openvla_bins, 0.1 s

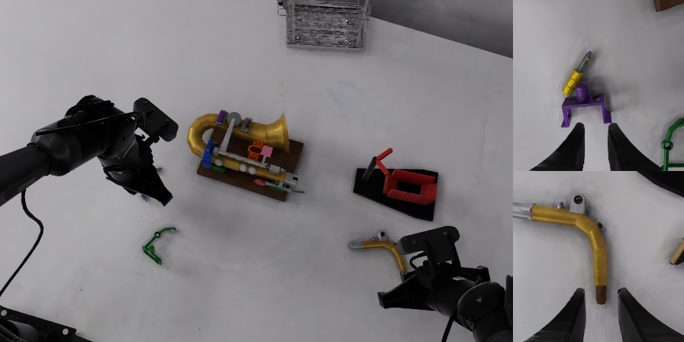R 248 166 852, -12 -2 99, 97 -22 12, 21. L -195 15 884, -1 33 95, 76 62 -21, 16. Camera 899, 0 -34 -94

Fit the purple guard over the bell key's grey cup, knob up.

128 128 128 128 128 128 55 126 129 129 127 126 124 40
